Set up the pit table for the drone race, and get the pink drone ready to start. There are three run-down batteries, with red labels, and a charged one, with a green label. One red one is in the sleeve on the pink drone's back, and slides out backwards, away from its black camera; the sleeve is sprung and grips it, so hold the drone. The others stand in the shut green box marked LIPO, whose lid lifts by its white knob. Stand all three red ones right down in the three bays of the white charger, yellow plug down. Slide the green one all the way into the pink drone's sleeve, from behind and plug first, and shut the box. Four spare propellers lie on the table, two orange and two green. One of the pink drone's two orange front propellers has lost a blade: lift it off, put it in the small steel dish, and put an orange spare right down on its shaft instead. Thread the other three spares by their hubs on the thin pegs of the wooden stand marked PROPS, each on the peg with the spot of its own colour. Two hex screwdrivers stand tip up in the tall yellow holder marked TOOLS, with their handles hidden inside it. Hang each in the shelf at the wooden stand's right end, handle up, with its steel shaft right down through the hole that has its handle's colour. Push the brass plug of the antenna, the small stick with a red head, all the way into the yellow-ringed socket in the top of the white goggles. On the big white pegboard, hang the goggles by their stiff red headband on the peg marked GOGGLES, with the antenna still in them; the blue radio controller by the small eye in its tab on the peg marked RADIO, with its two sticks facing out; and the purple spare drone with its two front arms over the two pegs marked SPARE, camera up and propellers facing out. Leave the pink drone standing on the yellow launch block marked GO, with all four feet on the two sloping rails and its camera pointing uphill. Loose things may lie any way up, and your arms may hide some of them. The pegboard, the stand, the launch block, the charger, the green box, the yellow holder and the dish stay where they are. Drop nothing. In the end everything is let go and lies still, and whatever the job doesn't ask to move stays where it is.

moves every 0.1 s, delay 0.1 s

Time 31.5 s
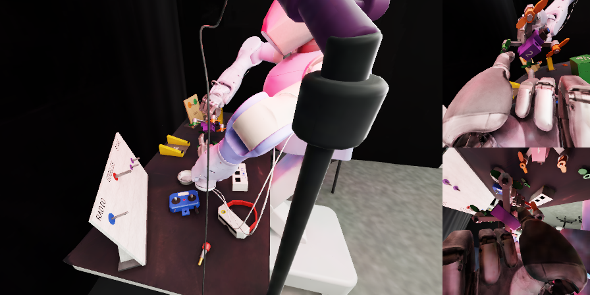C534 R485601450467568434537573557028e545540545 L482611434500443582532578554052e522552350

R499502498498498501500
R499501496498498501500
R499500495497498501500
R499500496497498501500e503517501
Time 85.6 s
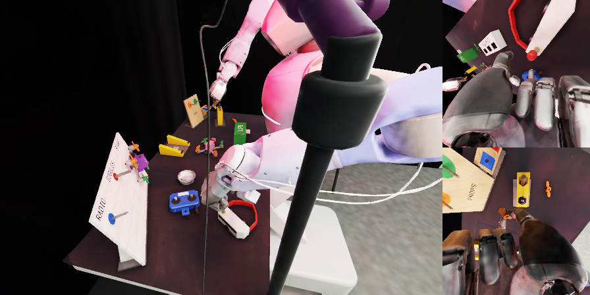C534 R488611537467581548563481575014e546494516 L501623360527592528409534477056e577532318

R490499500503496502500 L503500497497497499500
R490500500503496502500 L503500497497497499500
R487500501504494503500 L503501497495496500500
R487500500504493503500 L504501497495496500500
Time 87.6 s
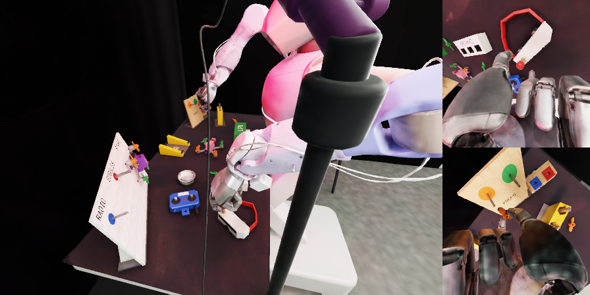C534 R468611536439564547537470588014e541501517 L506624354526596509418527450060e579530318

R496500500501498501500 L501500499
R496500500 L501501499499499499500
R496500500501498501500 L501501500498498499500
R496500500e497502494 L501500500
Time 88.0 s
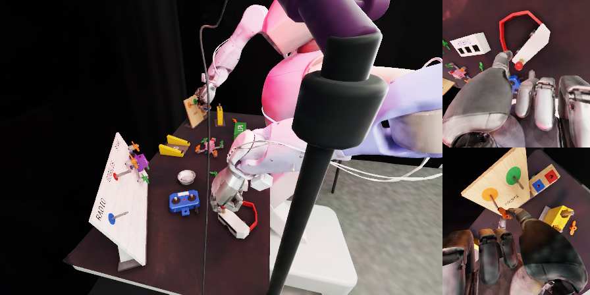C534 R466611536437562546534469589014e540502516 L506624354526596507419526447060e579530318

R496500500501498501500e497502493 L501500500
R496500499501498501500 L501500499499499500500
R496500499501498501500 L501501499
R496499500501498501500 L502501499498498500500
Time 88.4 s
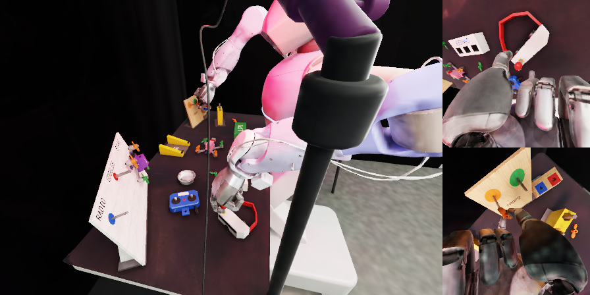C534 R464611536435561545532468589014e539503515 L506624353526596507419525446060e576527319

R496500500501498501500 L502501499e483477505
R496500500502498501500 L503501499498498499500e479474506
R497500500 L504502500
L502502500
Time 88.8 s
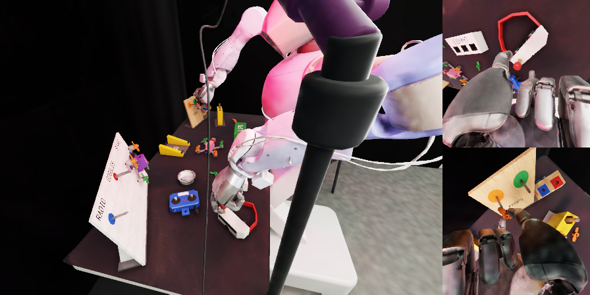C534 R463611536433560545530467589014e538503514 L507624353526596505421525444060e573521320

hold
hold
hold
hold
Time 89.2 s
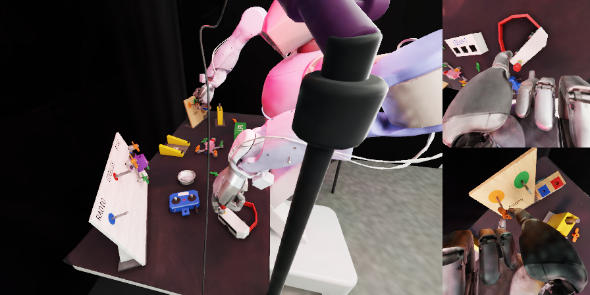C534 R463611536433560545530467589014e538503514 L507624353526596505421525444060e572521321

hold
hold
hold
R500500500500500503500
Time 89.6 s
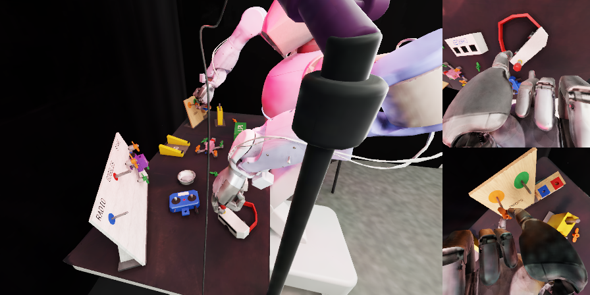C534 R463611536433559545531467589014e538504514 L507624353526596505421525444060e571520321

R499501499500500505500
R499502500
R498501501
R497501501
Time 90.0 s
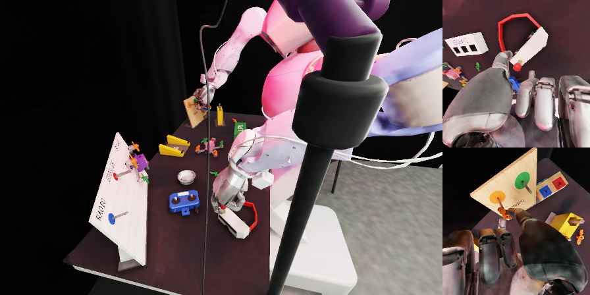C534 R462611536431556545532468589014e538504515 L507624353526596505421525444060e571520321

R498501501
R498501500
R498502501
hold
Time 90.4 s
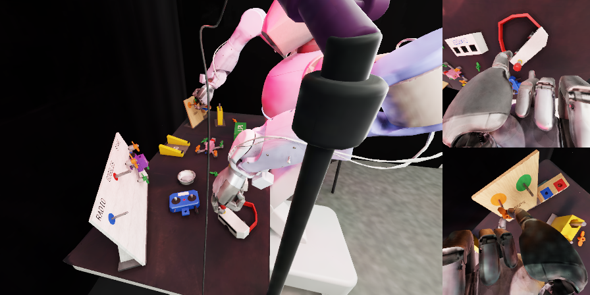C534 R461611537431556545532468589014e537505515 L507624353526596505421525444060e571520321

hold
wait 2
R499501500
R498501501
R497501501
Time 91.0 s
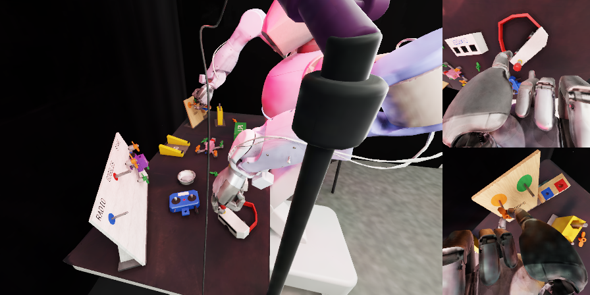C534 R460612537431556545532468589014e537506515 L507624353526596505421525444060e571520321

R497501501
R497501501
R497501501
R497501501
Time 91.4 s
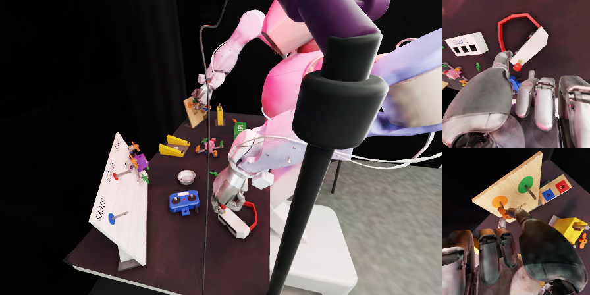C534 R459612538431556545532468589014e537507515 L507624353526596505421525444060e571520321

R497502502
R496502502
R497501501
R497501501
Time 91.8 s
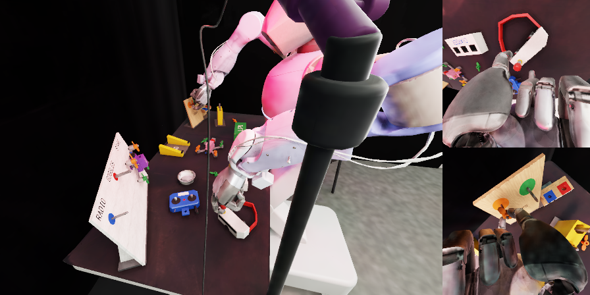C534 R457612538431556545532468589014e536508516 L507624353526596505421525444060e571520321

R497501501
R497501501
R497502501
R497502501
